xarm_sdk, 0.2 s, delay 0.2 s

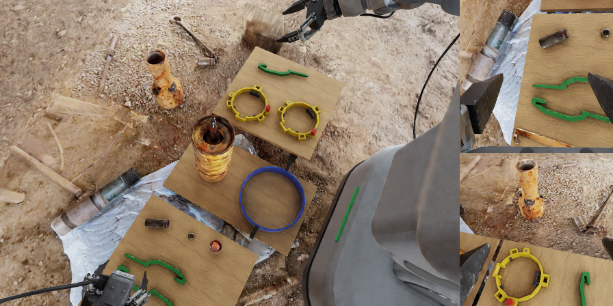R 415 -329 395, 77 22 -60, 27 -96 -1, 101. L 437 367 309, 36 -44 -82, -93 -18 -32, 79. Camera 255 238 917, 18 -32 -93, -87 -49 0
right.set_servo_cartesian([414.8, -329.0, 395.0, -178.9, -53.3, 14.9])
right.set_gripper_position(850)
left.set_servo_cartesian([437.0, 367.5, 308.6, -158.9, -28.2, -89.6])
left.set_gripper_position(663)

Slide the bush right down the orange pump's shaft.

left.set_servo_cartesian([452.0, 326.4, 268.0, -161.7, -14.7, -111.9])
left.set_gripper_position(544)
